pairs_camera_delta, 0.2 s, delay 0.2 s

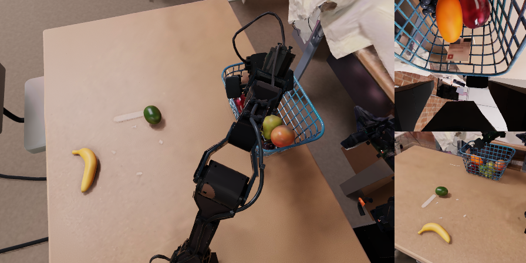R 177 -161 787, 5 -38 92, -99 11 10, 80. Camera 842, 1 -47 -88

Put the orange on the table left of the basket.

position x=+41 y=-3 z=-1 rotation rx=+1.1 ry=+2.4 rz=-0.7
